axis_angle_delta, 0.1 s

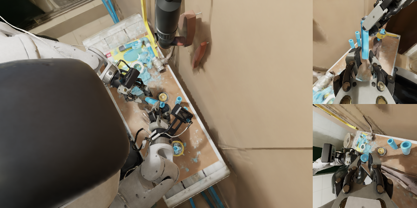R 292 56 174, 39 80 -45, 44 -59 -67, 21. L 266 102 126, 53 -83 -18, -84 -54 0, 20. Camera 213 -76 1070, 8 15 -99, 90 -45 0

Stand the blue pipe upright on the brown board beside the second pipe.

right gripper: 0.6
left position: 0.0 0.0 0.0; rotation: -0.44 -0.12 -0.89 0.1; gripper: 0.8
